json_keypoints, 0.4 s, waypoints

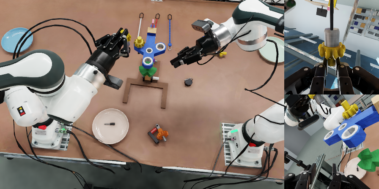R 172 -84 427, -49 83 -28, 70 19 -68, 37. L 185 116 577, 92 -40 -2, 38 89 -24, 17. Camera -283 21 1153, 39 2 -92, 8 -100 1
{"right": {"points": [231.0, -183.6, 459.8, 152.4, -89.6, 446.1, 192.3, -79.0, 407.3]}, "left": {"points": [74.6, 163.4, 579.6, 191.7, 132.0, 573.0, 177.5, 99.1, 581.8]}}

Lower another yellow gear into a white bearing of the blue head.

{"right": {"points": [231.2, -182.9, 460.2, 152.4, -89.1, 446.4, 191.9, -78.3, 408.1]}, "left": {"points": [75.5, 99.2, 568.3, 175.3, 31.8, 566.0, 162.7, 16.2, 566.3]}}
